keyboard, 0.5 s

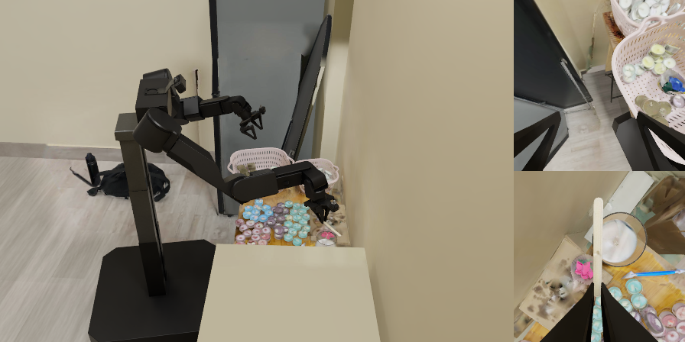R 253 1140 1332, 22 95 -20, -85 9 -53, 8. L 4 1094 1935, 54 82 -17, -30 0 -95, 99. Camera 1255, 0 56 83, 100 0 0

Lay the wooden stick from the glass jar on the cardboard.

R> a3 f15 w28 k1 q21 j1 x7 L> x1
